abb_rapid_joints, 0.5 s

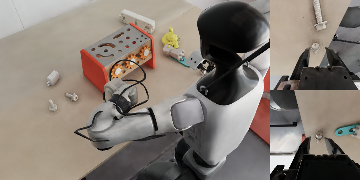R joints -111 -78 121 -36 40 49 39, 208 -202 45, -1 -14 -99, 100 5 -2, 39. L joints -54 84 -60 -46 2 77 -78, 174 238 45, -7 12 -99, -97 -24 4, 42. Camera -220 415 780, 52 -35 -78, -55 -83 0
T_ROB_R: MoveAbsJ [-110.9,-78.2,120.8,-35.6,39.7,48.7,38.8], vmax, fine, tool0;
T_ROB_R: g_MoveTo 39.0;
T_ROB_L: MoveAbsJ [-54.4,84.1,-60.4,-46.0,1.6,77.3,-77.6], vmax, fine, tool0;
T_ROB_L: g_MoveTo 42.0;

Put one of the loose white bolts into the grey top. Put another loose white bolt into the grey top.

T_ROB_R: MoveAbsJ [-106.7,-75.5,120.3,-32.6,40.6,47.5,34.8], vmax, fine, tool0;
T_ROB_R: g_MoveTo 39.9;
T_ROB_L: MoveAbsJ [-49.8,82.4,-60.0,-43.9,2.3,76.6,-72.3], vmax, fine, tool0;
T_ROB_L: g_MoveTo 41.5;
